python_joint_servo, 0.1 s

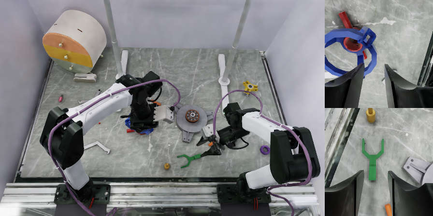R joints 10 84 39 -55 -60 -104, 158 -146 67, -24 83 -50, 95 29 4, 41. L joints -41 98 82 -68 13 52, 230 91 128, -7 -25 -97, -100 7 5, 35. Camera -175 42 954, 51 -4 -86, -1 -100 4
right.servo_j([0.170, 1.462, 0.680, -0.962, -1.039, -1.817])
right.gripper.move(0.041)
left.servo_j([-0.716, 1.707, 1.433, -1.183, 0.220, 0.906])
left.gripper.move(0.035)

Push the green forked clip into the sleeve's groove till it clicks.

right.servo_j([0.169, 1.467, 0.664, -0.976, -1.028, -1.814])
left.servo_j([-0.716, 1.707, 1.433, -1.182, 0.220, 0.906])
left.gripper.move(0.036)
